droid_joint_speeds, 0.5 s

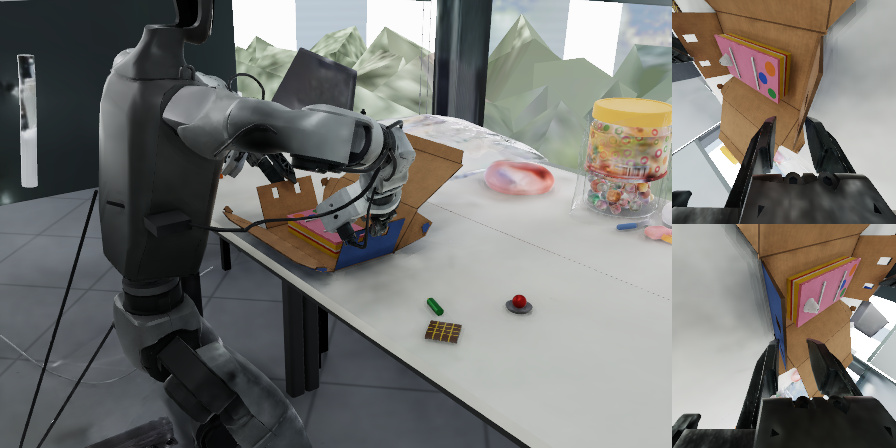R joints -55 -91 61 -10 -41 -40 4, 260 -148 76, 34 59 -74, 3 77 63, 30. L joints -55 88 -63 -21 37 -27 -15, 259 108 74, 36 -58 -73, -4 77 -63, 30. Camera -351 -951 479, 52 77 -37, 83 -56 -1

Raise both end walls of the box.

[0.00, 0.05, -0.02, -0.11, 0.07, 0.10, 0.15, 0.65, 0.00, -0.08, 0.00, -0.10, -0.02, 0.14, -0.11, 0.65]
